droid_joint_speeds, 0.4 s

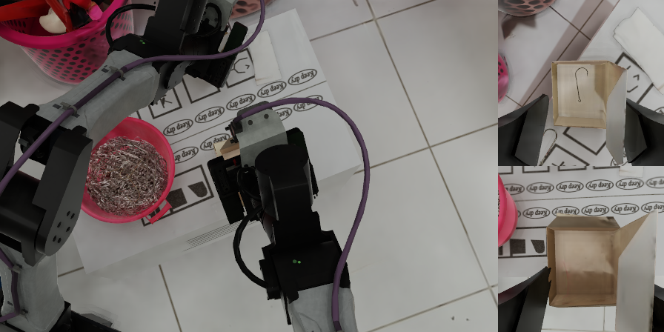R joints 36 88 55 -8 -6 -6, 321 31 122, 54 52 -66, 70 -72 0, 73. L joints -3 120 77 -9 4 5, 494 189 25, 62 -9 -78, -15 -99 0, 73. Camera 148 -29 966, 20 8 -98, 38 -92 0

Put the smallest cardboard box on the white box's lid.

[0.00, 0.00, 0.00, 0.00, 0.00, 0.00, 0.21, 0.00, 0.00, 0.00, 0.00, 0.00, 0.00, 0.25]
